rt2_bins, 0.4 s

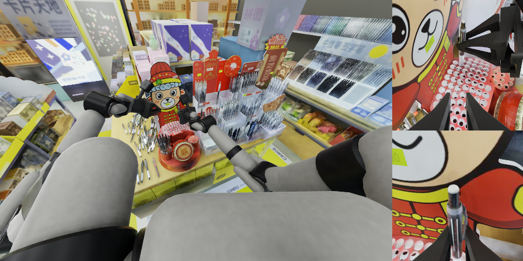R 642 137 248, 75 58 -31, 61 -79 0, 12. L 556 229 328, 61 -55 -58, -67 -74 0, 14. Base. Camera 64 63 676, 71 -3 -71, -2 -100 2

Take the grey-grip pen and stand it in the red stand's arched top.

0 128 127 121 129 128 128 255 128 128 128 128 128 128 214 128 128 128
